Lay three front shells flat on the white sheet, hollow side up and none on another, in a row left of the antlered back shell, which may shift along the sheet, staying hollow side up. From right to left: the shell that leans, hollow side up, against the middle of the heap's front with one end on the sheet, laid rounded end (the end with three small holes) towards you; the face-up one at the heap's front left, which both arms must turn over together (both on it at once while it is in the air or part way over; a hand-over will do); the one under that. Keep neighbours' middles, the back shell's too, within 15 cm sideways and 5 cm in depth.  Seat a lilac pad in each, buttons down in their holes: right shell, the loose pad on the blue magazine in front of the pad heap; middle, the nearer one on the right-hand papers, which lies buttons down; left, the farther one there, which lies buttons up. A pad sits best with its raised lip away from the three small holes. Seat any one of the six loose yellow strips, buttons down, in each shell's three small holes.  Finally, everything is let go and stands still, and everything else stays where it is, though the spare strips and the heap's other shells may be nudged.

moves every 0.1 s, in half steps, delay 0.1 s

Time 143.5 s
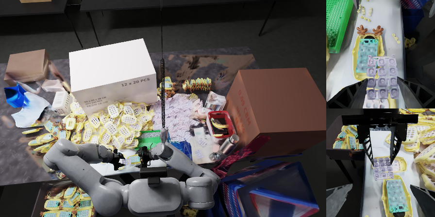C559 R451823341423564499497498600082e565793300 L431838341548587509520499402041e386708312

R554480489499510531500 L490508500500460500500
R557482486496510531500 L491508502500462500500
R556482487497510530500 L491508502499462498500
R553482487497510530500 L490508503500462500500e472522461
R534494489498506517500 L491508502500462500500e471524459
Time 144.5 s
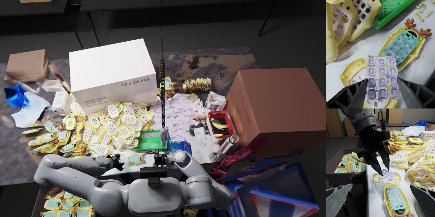C559 R465815339406534506507500600082e579790279 L425842344531587539579500439041e376717297

L494512499499462498500
L496512501499462498500
L494514502500462500500
L494514502502462499500e495534494
L496514498500466497500e498528504
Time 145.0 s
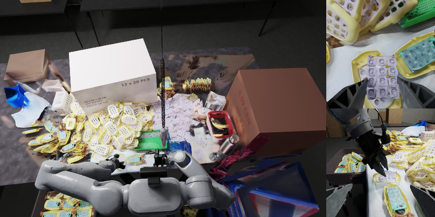C559 R465815338406534506507500600082e579789279 L422846345514587548596500470041e373724294

L496512498499472498500
L497510500500478500500
L498510501500478500500
L499510498500478500500e516504541
L498508501500480500500e519500548
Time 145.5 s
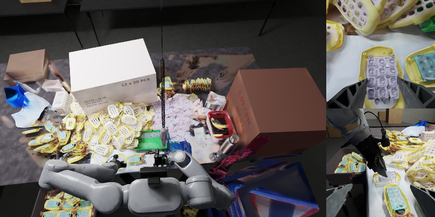C559 R465815338406534506507500600082e579789279 L420848345502586550600499496041e374729297

L499508498498488501500
L499504498
L500502500
Le504498509
hold
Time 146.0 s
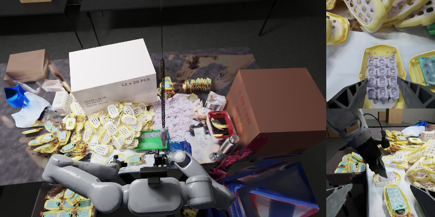C559 R465815338406534506507500600082e579789279 L420850345498587550600499504041e376729302

hold
hold
hold
L501506502
L501512502
L502514499500498500500
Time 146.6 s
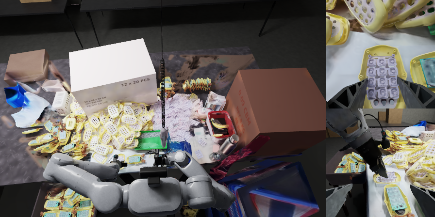C559 R465815338406534506507500600082e579789279 L420850345498587550600500504041e377729304

L502512499e522496539
L502512499e525492546
L500512500
L499512498
L500508497
